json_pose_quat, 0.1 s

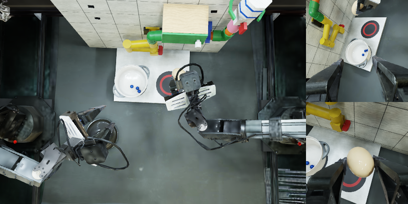R 154 -78 149, 78 25 -58, 32 -95 2, 41. L 21 133 259, 58 -58 -57, -81 -34 -48, 49. Camera -2 0 949, 9 1 -100, 1 -100 -1
{"right": {"position": [0.154, -0.078, 0.149], "rotation": [0.066, -0.875, -0.147, -0.456], "gripper": 0.041}, "left": {"position": [0.021, 0.133, 0.259], "rotation": [0.038, 0.676, -0.573, 0.462], "gripper": 0.049}}

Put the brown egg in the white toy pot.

{"right": {"position": [0.155, -0.043, 0.153], "rotation": [0.070, -0.896, -0.168, -0.406], "gripper": 0.000}, "left": {"position": [0.005, 0.149, 0.232], "rotation": [0.055, 0.710, -0.558, 0.425], "gripper": 0.050}}
